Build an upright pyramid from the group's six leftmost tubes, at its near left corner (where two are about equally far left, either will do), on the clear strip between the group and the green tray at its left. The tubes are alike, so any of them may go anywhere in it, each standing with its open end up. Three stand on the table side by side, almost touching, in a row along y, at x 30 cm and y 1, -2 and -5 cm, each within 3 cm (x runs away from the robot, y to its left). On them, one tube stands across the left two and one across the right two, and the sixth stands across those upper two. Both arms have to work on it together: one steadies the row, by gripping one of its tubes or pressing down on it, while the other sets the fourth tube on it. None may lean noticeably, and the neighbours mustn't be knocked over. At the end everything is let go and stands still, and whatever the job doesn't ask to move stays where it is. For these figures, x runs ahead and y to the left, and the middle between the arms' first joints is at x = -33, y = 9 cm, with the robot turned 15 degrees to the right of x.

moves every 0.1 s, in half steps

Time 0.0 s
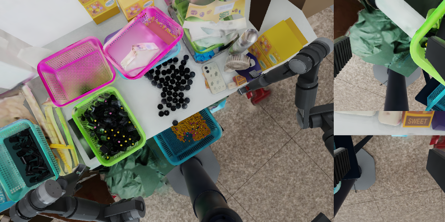C588 R595713286498600497589503546075e643680249 L410702185499600493536507593073e450677157

L498500511501506502500e498500501
R498506494 L492498543506524506500e494500499
R498506494 L494498587513546513500e490498499
R500504496 L506498624518564517500e487500499
R498504497 L532498653520582516500e483496499
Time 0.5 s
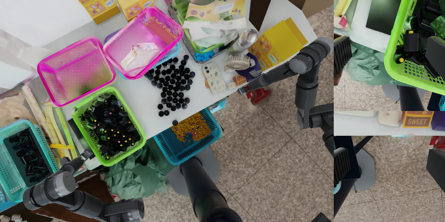C588 R595713286498600497589503546075e643680249 L411701209489599508571502570073e449677157

R498504497 L568504668520594516500e481496500
L609514665519598514500e481496500
L650528648515600509500e481496500
L680544617513598506500e484496501
L694556580510592501500e486498500
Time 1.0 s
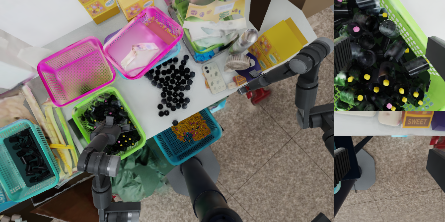C588 R595713286498600497589503546075e643680249 L450707250502594533598504482073e445675158

L691566541505582497500e488498500
L671568511504568495500e490498499
L644562491501554494500e492500498
L604550481500538496500e493498500
L556530483498520497500e494500499
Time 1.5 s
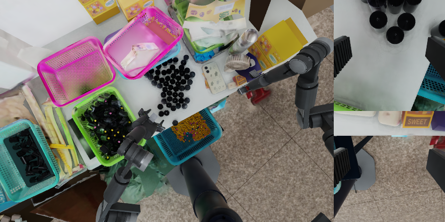C588 R595713286498600497589503546075e643680249 L490721253524593530575502434073e443674158

L515514490497506499500e497500499
L500504496
hold
hold
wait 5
L500512500500500500477
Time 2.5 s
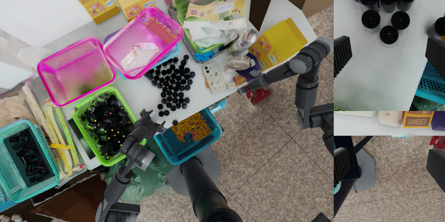C588 R595713286498600497589503546075e643680249 L491723252525593528574501433070e443675158

L500524500500500500477
L502528499500500500484
L502526499
L500526500e487500494
L499528498e486500493
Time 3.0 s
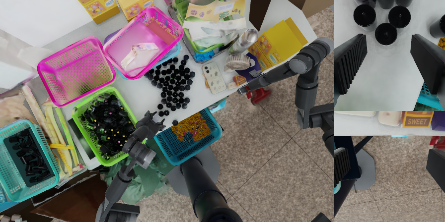C588 R595713286498600497589503546075e643680249 L492730252525593529574501433047e442676156

L494530499
L499526498
L502526499
L504528502
L506526501
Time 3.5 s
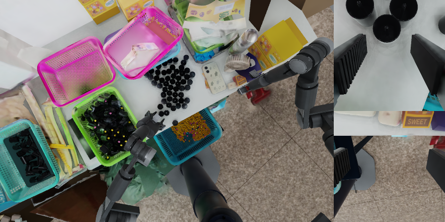C588 R595713286498600497589503546075e643680249 L491737252525593528575500433047e442678155

L506522501
L504520502
L504510507
L508504512
L508500512
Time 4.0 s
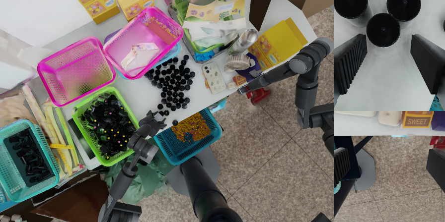C588 R595713286498600497589503546075e643680249 L493741253525593527575500433047e444679155

L507498507
L502498503500500500475
L501498502500500500475
L500500500500500500483
hold
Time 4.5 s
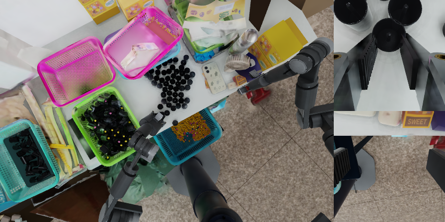C588 R595713286498600497589503546075e643680249 L494741254525593527575500433025e445678156

hold
hold
L497492499
L493486497
L496480498
L500474500
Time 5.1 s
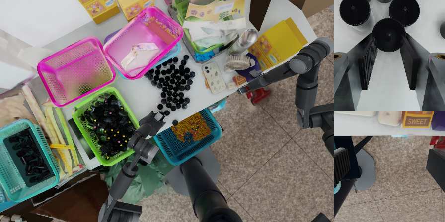C588 R595713286498600497589503546075e643680249 L493738253525593528574500433025e444677156

L501470502
L500470500
L500470500
L500472500
L501472502
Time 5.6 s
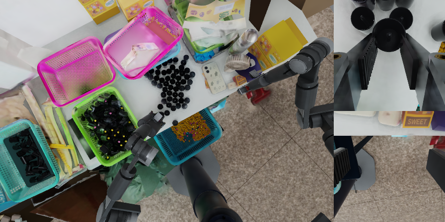C588 R595713286498600497589503546075e643680249 L493730253524593528574500433025e443675158

L501482502
L499482503e487488506
L500476500e485486507
L497470499
L500470500
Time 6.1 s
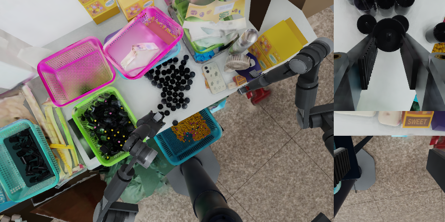C588 R595713286498600497589503546075e643680249 L493724253525593528574500433025e442672160

L501470502
L501470502
L500470500
L500484500
L501494502
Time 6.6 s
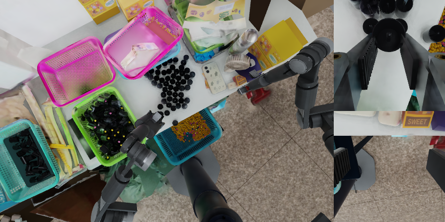C588 R595713286498600497589503546075e643680249 L492718253524593528575500433025e441669161

hold
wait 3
L494510509e497498499
L475530528500502500500e493490504
L450554549e490478511
L429566560e488470515
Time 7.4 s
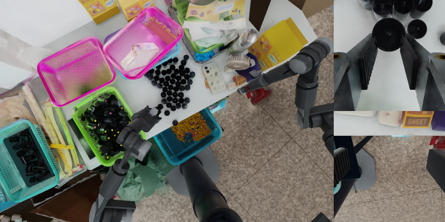C588 R595713286498600497589503546075e643680249 L487726261526593528573500432025e440667163

L415568557e489468516
L419558545e493472514
L445536526e494482509
L477512508e497494502
L494500502
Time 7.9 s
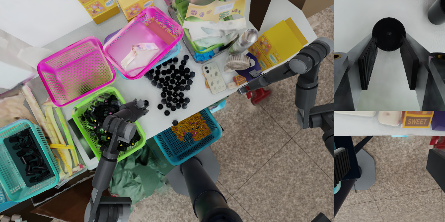C588 R595713286498600497589503546075e643680249 L472737269525593527574500433025e438662165

hold
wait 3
L503510501
L505518504
L507518503
L504516500
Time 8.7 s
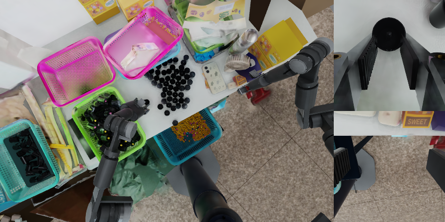C588 R595713286498600497589503546075e643680249 L473738270525593528574500433025e439661166

L502512499
L500508500
L500504500
Le490496499
L500502500500498500520e490496499
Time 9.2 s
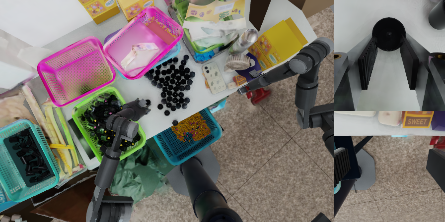C588 R595713286498600497589503546075e643680249 L474740270525593528574500433027e440662166

L497500499500500500520
L497500499500500500515
hold
hold
hold
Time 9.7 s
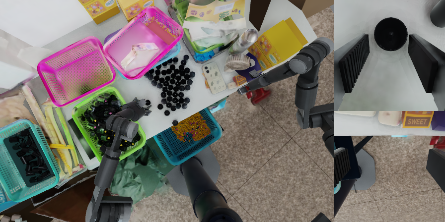C588 R595713286498600497589503546075e643680249 L474741269525593528574500433042e439662166

hold
L497490499
L497478499
L496470500
L496470500
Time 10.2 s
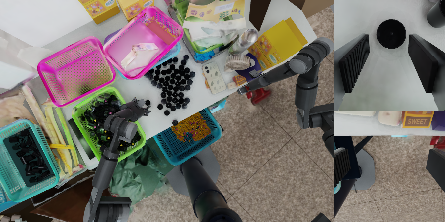C588 R595713286498600497589503546075e643680249 L473737269525593527574500433042e438660166

L497472499
L497472499
L497476499
L498488501
L501496502
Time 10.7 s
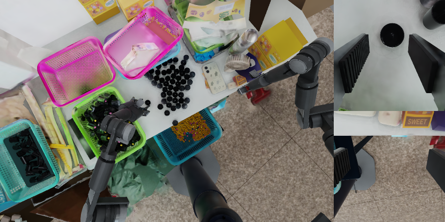C588 R595713286498600497589503546075e643680249 L473731269525593528574500433042e437659166

hold
hold
L535500484500516500500e512510500
L599498455500544500500e536526501
L612494452502548499500e542526502
L560498475501522497500e522514500
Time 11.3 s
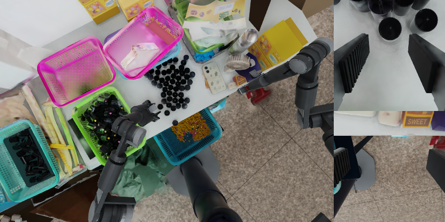C588 R595713286498600497589503546075e643680249 L489730262531593521555501416042e441662166

L514500496
hold
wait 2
L498512501
L497524502
L497524499
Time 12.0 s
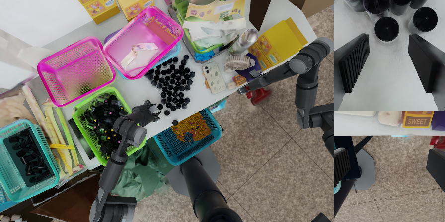C588 R595713286498600497589503546075e643680249 L489733262532593521555500416042e442663166

L502524499
L503528501
L503526501e498498501
L506522501e498496501
L501522502
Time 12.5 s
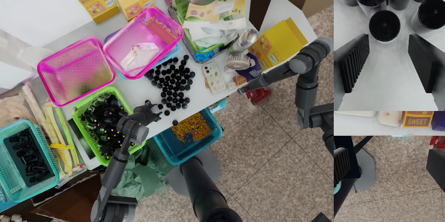C588 R595713286498600497589503546075e643680249 L489739262531593521555500416042e443664166

L508512505
L511502510
L514500510
L515500509
L513500509
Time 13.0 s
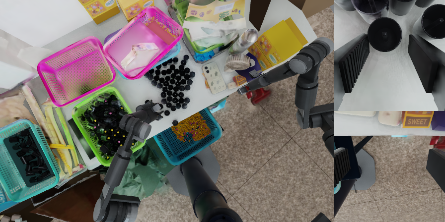C588 R595713286498600497589503546075e643680249 L492741264532593520555500416042e446663167

L509498506
L504498502500500500480
L503500501500500500480
L500500500500500500487
hold
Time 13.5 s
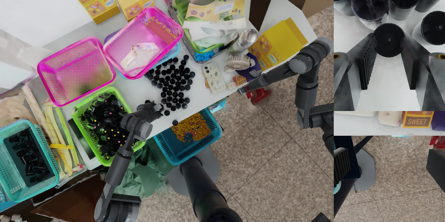C588 R595713286498600497589503546075e643680249 L493741264532593520555500416025e447663168

hold
hold
L499492498
L496486498
L496480498
L497474499
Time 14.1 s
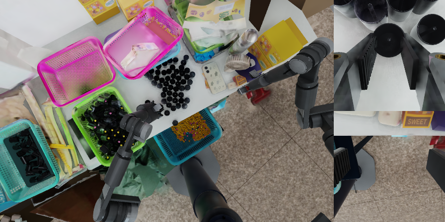C588 R595713286498600497589503546075e643680249 L493738264531593520555500416025e446662168

L498472501
L498472501
L498472501
L498472501
L497472499
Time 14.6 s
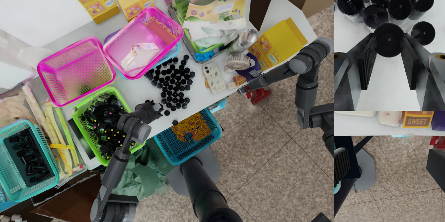C588 R595713286498600497589503546075e643680249 L492731264531593520554500416025e444660169

L497474499
L498486501
L501496502
L500498500
Le493494500
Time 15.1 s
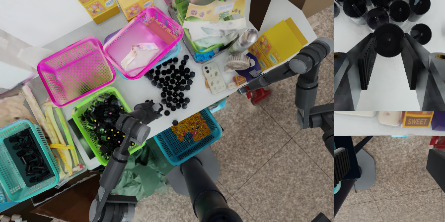C588 R595713286498600497589503546075e643680249 L492728264531593521555500416025e443659169

L446508501e475492495
L344516501e433478481
L324512500e421470477
L400502500e457480489
L474500500
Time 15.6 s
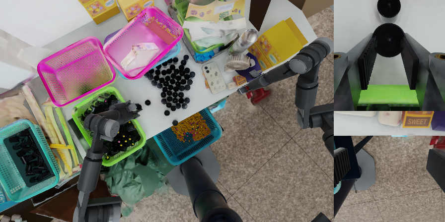C588 R595713286498600497589503546075e643680249 L465730263531593520555500416025e431655166

L500500500
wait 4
L504512502
L508522502
L509526499
L510528501
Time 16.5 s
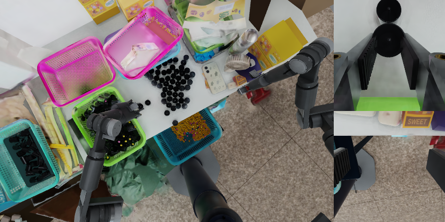C588 R595713286498600497589503546075e643680249 L467733265532593521555500416025e433655166

L508530502
L510528501
L504516500
L504510500
L506512501
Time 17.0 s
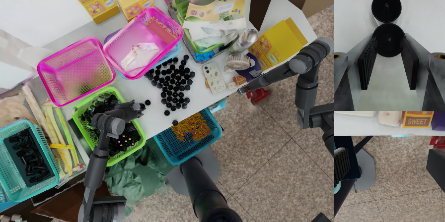C588 R595713286498600497589503546075e643680249 L468738265532593521555500417025e435657166

L506512501
L503510501
L502504499
L499502498
L497504499501502502520
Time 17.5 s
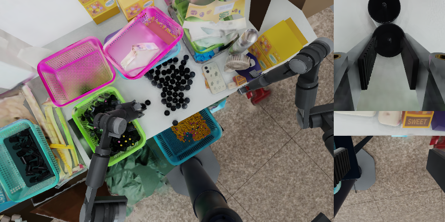C588 R595713286498600497589503546075e643680249 L469740265532593521555500416027e436657167

L500502500501500502520
L500500500500500500514
Le495492503
hold
hold
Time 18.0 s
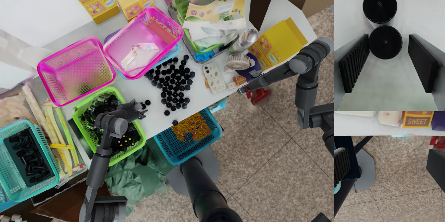C588 R595713286498600497589503546075e643680249 L470741264531593520554500416042e435657166

hold
L500488500
L496476500
L496472500
L497472499
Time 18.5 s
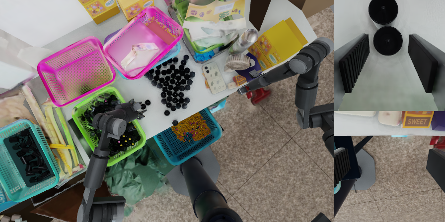C588 R595713286498600497589503546075e643680249 L469737264531593521554500416042e434656166

L497472499
L497470499
L498470501
L498472501
L498484501
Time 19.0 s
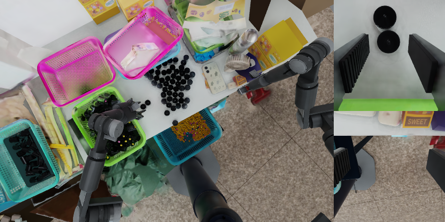C588 R595713286498600497589503546075e643680249 L469730264531593521554501416042e432654167

hold
hold
hold
L516504495e504506500
L551512484497498502500e517524496
L594514475497496502500e533542496
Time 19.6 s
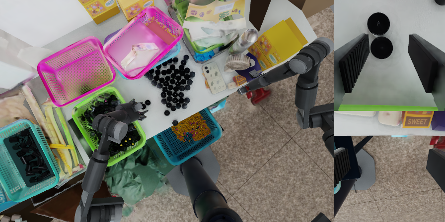C588 R595713286498600497589503546075e643680249 L475730263530593521557500418042e434656166

L626514466500494500500e543558489
L632506460502492499500e545560485
L615498464502494496500e541550486
L577496476e530532490
L533500488e512514497
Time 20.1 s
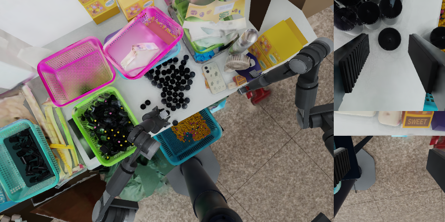C588 R595713286498600497589503546075e643680249 L500730256530593523561500421042e443668163

L508500497
hold
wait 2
L501512502
L502524503
L501524502
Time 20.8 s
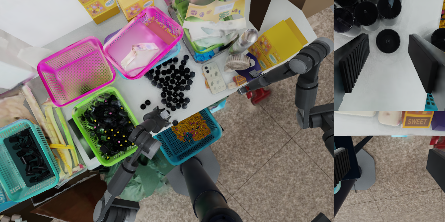C588 R595713286498600497589503546075e643680249 L501733256530593523561500421042e444669163

L503520501
L503520501e515516493
L503522501e515516493
L507520500
L502510499
